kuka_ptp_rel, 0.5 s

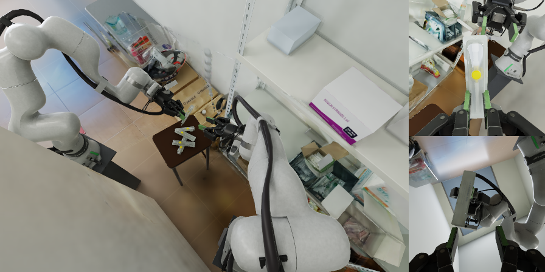R joints -5 -9 36 -151 109 119 60, 349 -71 1046, 4 95 -30, -93 14 33, 58. L joints 37 34 -65 -138 -82 134 122, 366 53 973, -18 -96 -21, -85 4 53, 20. Camera -24 -264 1938, 33 17 -93, 46 -89 0

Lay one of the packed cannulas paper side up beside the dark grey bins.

R: PTP_REL {A1 1.39, A2 7.79, A3 0.42, A4 2.69, A5 6.26, A6 -0.63, A7 -5.84}
R: GRIP(57.5)
L: PTP_REL {A1 1.38, A2 3.33, A3 0.08, A4 0.10, A5 -0.86, A6 -3.12, A7 7.63}
L: GRIP(0.4)
